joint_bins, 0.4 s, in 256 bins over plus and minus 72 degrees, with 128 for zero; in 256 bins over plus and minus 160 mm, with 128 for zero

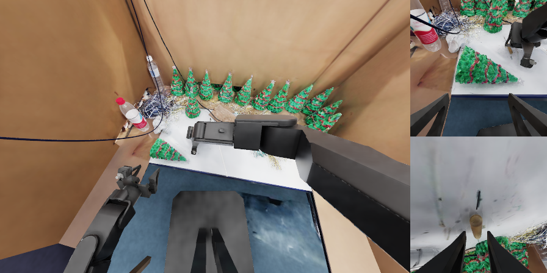R joints -50 0 93 -69 55 60 15, 566 78 17, 56 14 -82, 9 97 23, 28. L joints -44 -13 9 123 15 -9 -19, 330 251 128, 87 -15 -47, -16 -99 0, 77. Torso joints 27. Base. Camera 217 27 589, 50 0 -87, 0 -100 0

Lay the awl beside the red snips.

128 128 128 128 128 128 128 58 128 128 128 128 128 128 128 198 128 128 128 128
